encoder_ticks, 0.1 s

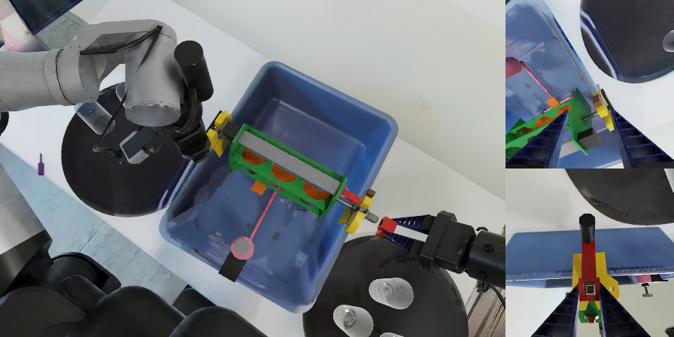R joints -63 -60 44 -62 -125 84 5, 430 -167 164, -7 72 -70, -100 -8 2, 26. L joints -110 92 -83 -115 113 87 -115, 327 258 251, -1 0 -100, 42 91 0, 58. Camera 190 22 935, 23 16 -96, 57 -82 0
1335,1360,2545,1346,624,3004,2101,26,800,3093,1100,742,3333,3036,741,58

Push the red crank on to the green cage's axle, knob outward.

1335,1371,2544,1354,620,3008,2097,0,800,3093,1100,742,3333,3036,741,60
